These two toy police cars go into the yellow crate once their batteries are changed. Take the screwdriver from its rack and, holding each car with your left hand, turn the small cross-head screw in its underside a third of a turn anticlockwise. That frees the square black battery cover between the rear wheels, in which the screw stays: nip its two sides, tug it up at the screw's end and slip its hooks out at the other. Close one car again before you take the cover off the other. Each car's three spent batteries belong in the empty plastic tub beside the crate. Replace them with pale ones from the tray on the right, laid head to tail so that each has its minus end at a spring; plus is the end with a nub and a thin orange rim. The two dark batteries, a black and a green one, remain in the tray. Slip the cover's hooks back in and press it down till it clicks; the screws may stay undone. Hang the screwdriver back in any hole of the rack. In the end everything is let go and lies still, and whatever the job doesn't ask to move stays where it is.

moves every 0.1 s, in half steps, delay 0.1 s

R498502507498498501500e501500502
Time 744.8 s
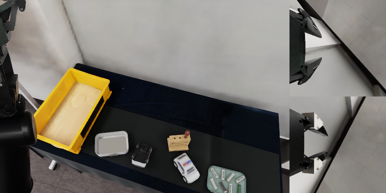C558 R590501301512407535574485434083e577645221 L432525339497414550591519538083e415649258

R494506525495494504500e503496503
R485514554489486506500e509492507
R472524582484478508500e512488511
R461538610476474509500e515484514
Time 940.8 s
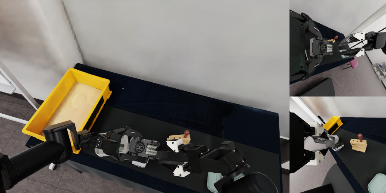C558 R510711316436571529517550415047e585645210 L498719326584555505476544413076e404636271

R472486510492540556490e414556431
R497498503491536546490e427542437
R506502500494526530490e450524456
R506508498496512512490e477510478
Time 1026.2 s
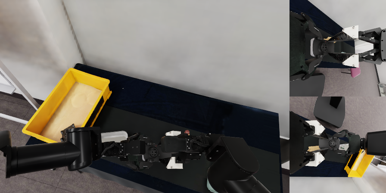C558 R515718320459589520501478598050e587634228 L511720320571568515500522402076e401626279

R497504497500500500460
R498506494498500501469 L507494502
R498506494498500501483 L508494499
R499506496498500501494 L508494499
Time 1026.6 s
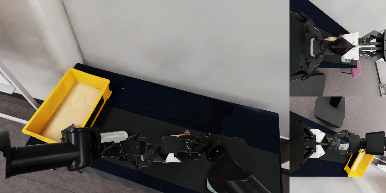C558 R515718321459589521501478598004e587634228 L510721320571569515500521402076e401626279

R498504494 L509494501
R498504494 L507494502
R496504495 L507494502
R498502494500498506500 L506494500
R498498494500496513500 L506494500
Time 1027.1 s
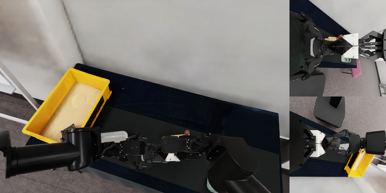C558 R515718321458589520501478598000e588634228 L510721320571569515500521402076e401627279

R502494493500494523500 L504496501
R506492492498494530500
R508498493499498520500
R502502495498500507500 L494506502
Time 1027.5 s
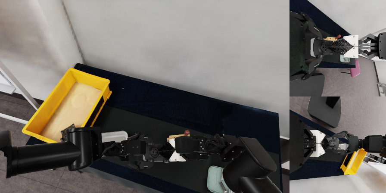C558 R516717320445581519501478598000e590634225 L512719320572568515500522402076e402627279

R499504498 L492506503
L492506503
L492504503
L494504502
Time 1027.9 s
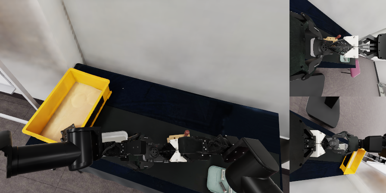C558 R516717320443580519501478598000e590634225 L511719320572568515500522402076e402627279

L494504500
L496504499
L496504499
L497504499
L497504499
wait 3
R501498502502502487540
R503496503502504476540
R492488501503500484540
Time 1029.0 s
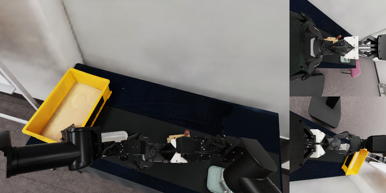C558 R517718320449584519502479598014e590634225 L511720320572568515500522402076e402627279

R490490501502498495530
R500498500500500500518
R503500501500500500510
hold
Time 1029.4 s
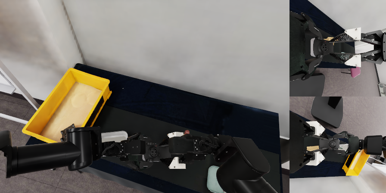C558 R516717320452586520500478598050e590634226 L511720320572568515500522402076e402627279

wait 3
R500502500
R498506501
R496510501497502499500
R494510500
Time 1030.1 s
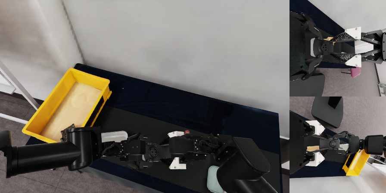C558 R516717320453586520501478598052e589634226 L511720320572568515500522402076e402627279

R492508501
R494508500
R496506501
R494506500
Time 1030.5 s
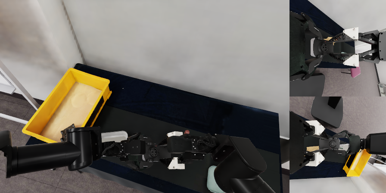C558 R515719320453586519501479598052e588634227 L511720320572568515500522402076e402627279

R494508500
R496506499
R497504499
R497502499
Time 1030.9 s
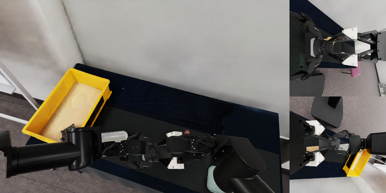C558 R515719320453586519501479598052e588635227 L511720320572568515500522402076e402627279

R497502499
R497502499
R497502499
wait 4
R500500500500500500488
R500500500500500500488
R500500500500500500491
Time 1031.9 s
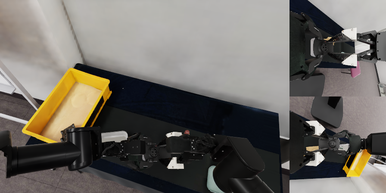C558 R515720320453586519501479598049e588635227 L511720320572568515500522402076e402627279

R500500500500500500494
R500500500500500500494
R500500500500500500494
R500500500500500500504
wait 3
R500500500500500500490
hold
hold
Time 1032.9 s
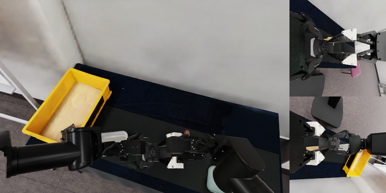C558 R515720320453586519501479598047e588635227 L511720320572568515500522402076e402627279

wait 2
R500498500500498506490
R502496499500496513490
R506490498502496523490
R508486497500494530490
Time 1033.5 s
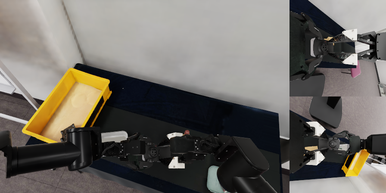C558 R515719320448583518500479598047e588635227 L511720320571568515500521402076e402627279

R506490498500496519490
R503496501500500506490
hold
hold
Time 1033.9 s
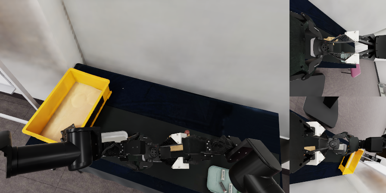C558 R515718320439577517501479598047e589635225 L511720320571568515500521402076e402627279

hold
R504490499500496517490
R508484497501494532490
R515488499500494536490
R513488500499494534490
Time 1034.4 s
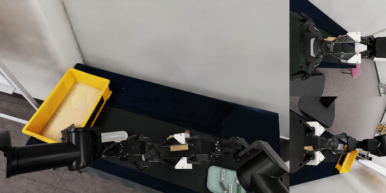C558 R516716319428567515500478598047e588635226 L511720320571568515500522402076e402627279

R507486502499498520490
R501484504
R504474501
R509468497
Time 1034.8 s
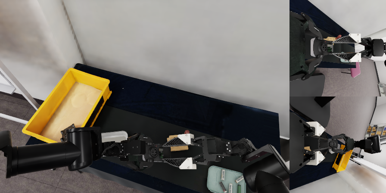C558 R518714318420559514501479598047e584636230 L511720320572568515500522402076e402627279

R511468496
R513476495
R511488496
R506496498
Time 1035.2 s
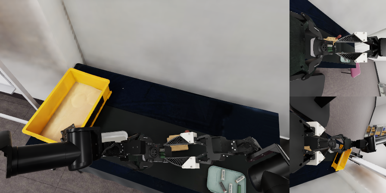C558 R519709318420558514501478598047e588635227 L511720320572568515500522402076e402627279

hold
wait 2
R526524484498492484490e511492500
R589572453495480449490e529474498
R652594439492474424490e545460495
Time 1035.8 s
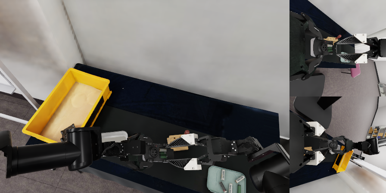C558 R524713314426566509495480598047e589634227 L511720320572568515500522402076e402627279

R644562457497480437490e540462494
R572518487501492472490e522480496
R518500498500498494490
hold
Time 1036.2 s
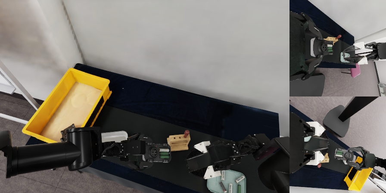C558 R545724307451587501479487597047e595629226 L511720320572568515500522402076e402627279

hold
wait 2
R500524494499498492490e493504505
R501578478496494476490e477514512
R498632465494486460490e456528524
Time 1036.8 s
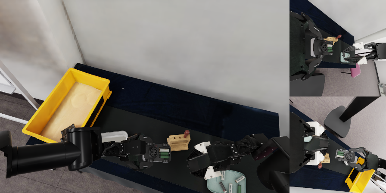C558 R547728307456590500478489597047e593629227 L511720320572568515500522402076e402627279

R499652462496480448490e439536530
R502638476505476447490e434536528
R499598496510476456490e442530521
R496558501509484471490e460518514
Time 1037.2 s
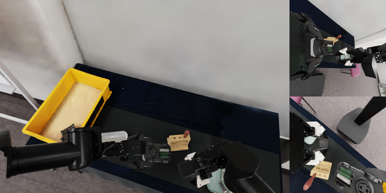C558 R550754303490599498463498593047e584635231 L511720320572568515500522402076e402627279

R492522503504494488490e483508506
R497506499
hold
hold
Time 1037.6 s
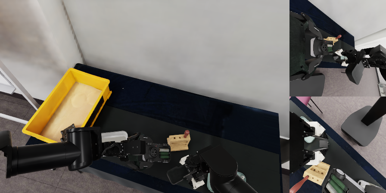C558 R549760303499600500459499591047e579637233 L511720320572568515500522402076e402627279

hold
R501510502
R501520502
R499522498
R501518496
R499514496
